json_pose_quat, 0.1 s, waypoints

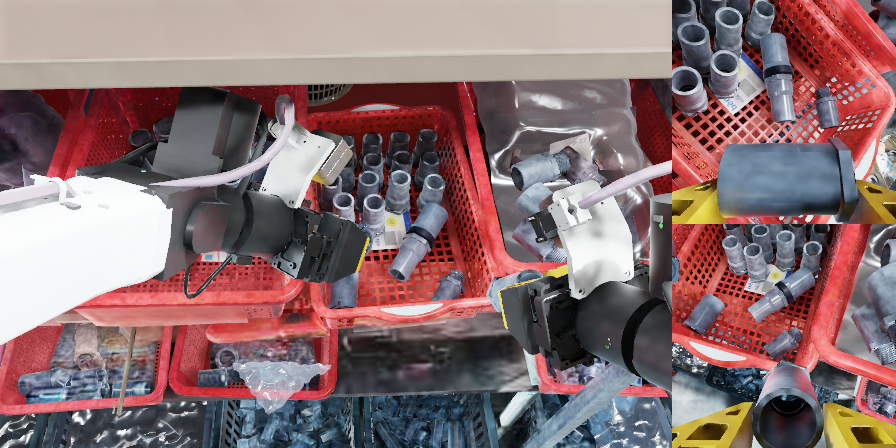R 284 -172 177, 67 25 -70, 34 -94 -1, 33. L 371 6 138, 31 -66 -68, -65 -67 36, 56. Camera 50 14 616, 58 -2 -82, -3 -100 0
{"right": {"position": [0.284, -0.172, 0.177], "rotation": [0.070, -0.908, -0.158, -0.383], "gripper": 0.033}, "left": {"position": [0.371, 0.006, 0.138], "rotation": [0.292, 0.872, -0.283, 0.272], "gripper": 0.056}}

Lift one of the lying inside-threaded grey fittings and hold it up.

{"right": {"position": [0.348, -0.125, 0.143], "rotation": [0.060, -0.922, -0.112, -0.367], "gripper": 0.023}, "left": {"position": [0.347, 0.031, 0.172], "rotation": [0.445, 0.877, -0.078, 0.162], "gripper": 0.046}}
